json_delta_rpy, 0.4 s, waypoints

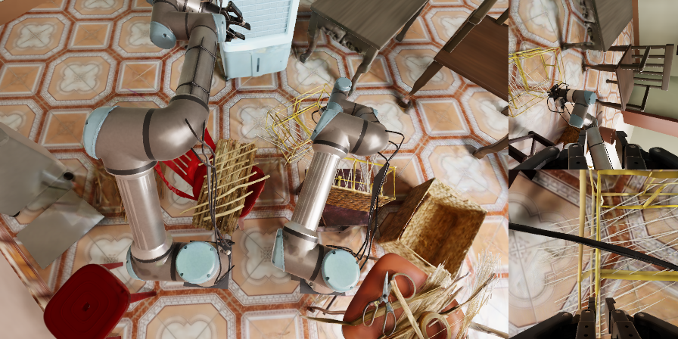R 792 -335 228, -7 -3 -100, 82 57 -7, 15. L 769 124 818, 12 -86 -49, 18 -47 87, 37. Camera -22 58 1471, 38 0 -93, 6 -100 2

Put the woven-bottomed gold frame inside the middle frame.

{"right": {"position": {"x": -1.0, "y": 0.6, "z": 62.8}, "grip": 0.46}, "left": {"position": {"x": -0.1, "y": 0.0, "z": 0.0}, "grip": 0.41}}
